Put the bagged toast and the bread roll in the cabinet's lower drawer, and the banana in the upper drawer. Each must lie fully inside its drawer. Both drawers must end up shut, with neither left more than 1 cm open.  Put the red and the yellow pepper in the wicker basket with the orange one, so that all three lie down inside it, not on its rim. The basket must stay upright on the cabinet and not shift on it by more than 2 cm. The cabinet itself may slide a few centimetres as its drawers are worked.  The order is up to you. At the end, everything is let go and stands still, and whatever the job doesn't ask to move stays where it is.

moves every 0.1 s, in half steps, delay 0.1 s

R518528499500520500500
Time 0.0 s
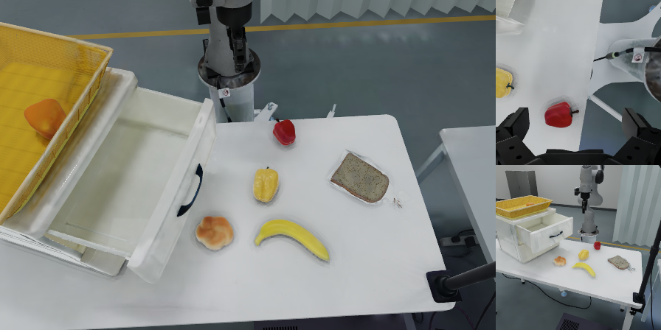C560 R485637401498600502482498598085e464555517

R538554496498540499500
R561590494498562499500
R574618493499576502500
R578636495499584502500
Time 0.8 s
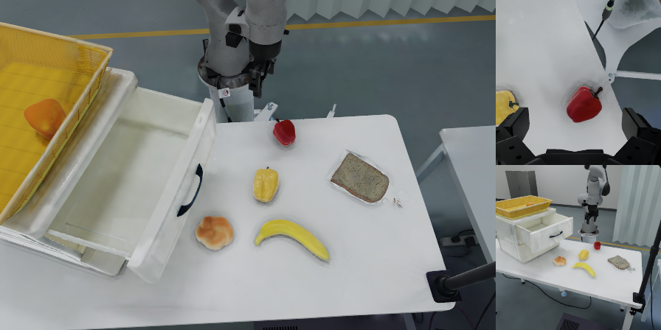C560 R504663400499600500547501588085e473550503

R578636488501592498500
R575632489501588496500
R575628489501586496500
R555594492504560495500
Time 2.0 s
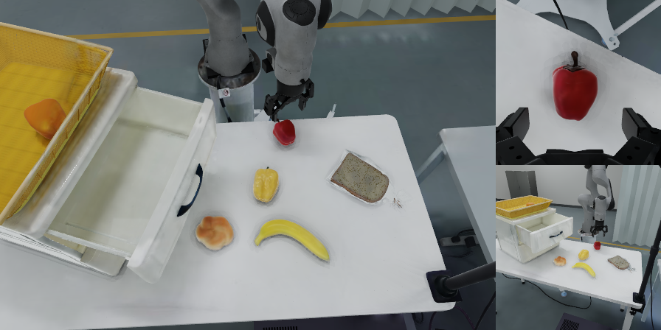C560 R519688398500600500589500546085e481547476

hold
hold
hold
hold
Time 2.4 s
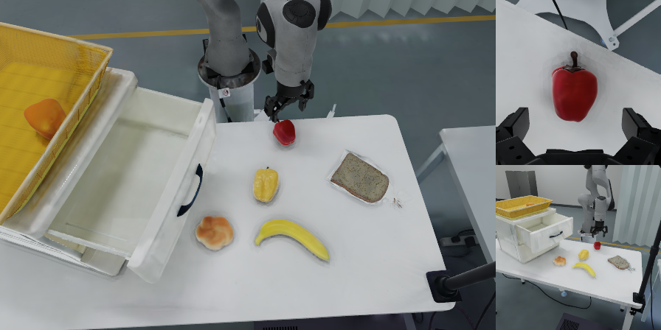C560 R519688398501600501589499546085e481548474

hold
R501528498
R499556497
R501586498
R499608502503498499500
R502606505
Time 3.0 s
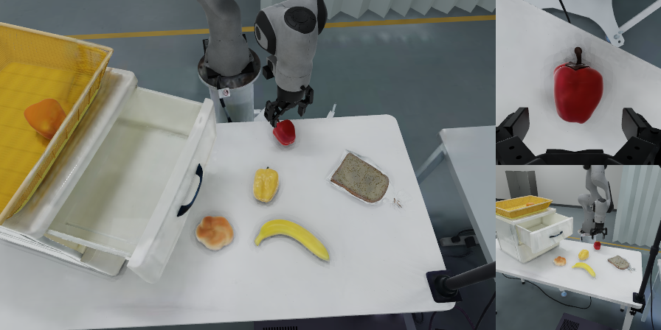C560 R519696397499600498588502547085e481549465

R501596507506500496500
R501580503505502498500
R501566496
R504542495
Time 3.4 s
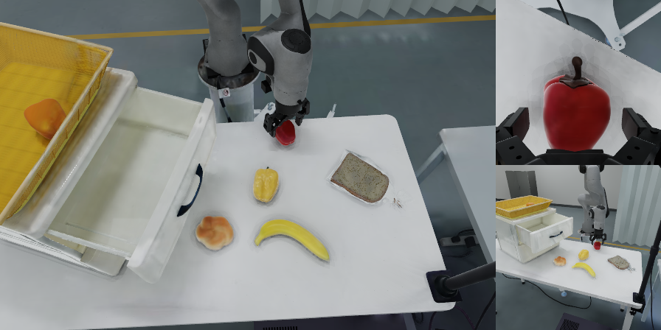C560 R519708398500600500588500548085e479553450

R506524496
R503510497
R500502496
R497500497499502502460
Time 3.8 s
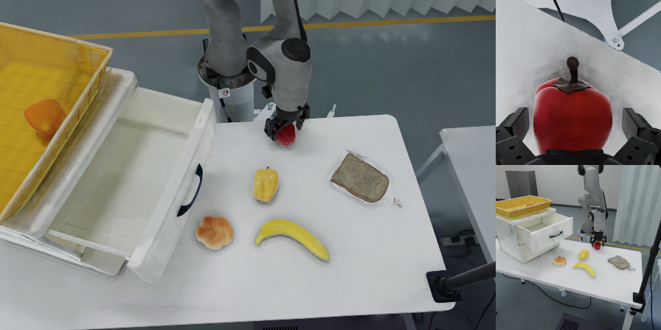C560 R520711398500600501588499548085e480556445

R497500497500502500460
R496500499500500500460
R498500499500500500460
R497500501500500500460
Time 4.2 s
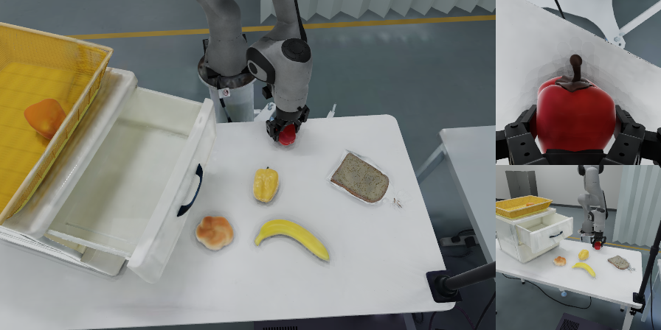C560 R520711397500600500588500547058e480556445

R499500502500500500460
R499500504500500500460
R499502504500500500460
hold
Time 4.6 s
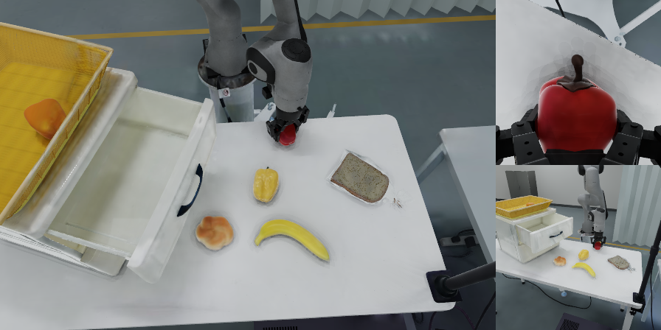C560 R520711397500600500588500547056e480556445

hold
hold
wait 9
R495462502
R490424503
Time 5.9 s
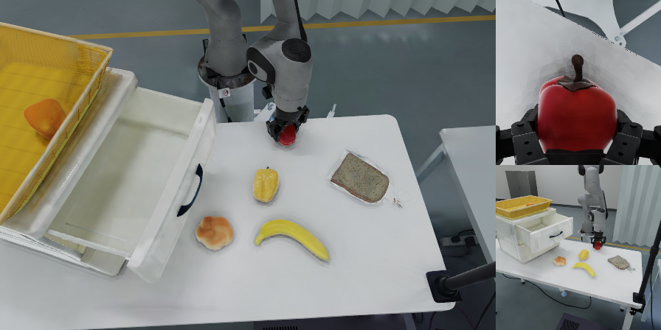C560 R520711397500600500588500547056e480554448

R465378501502502501490
R434344499499502504490
R398328502497504507490
R375326506495506507490
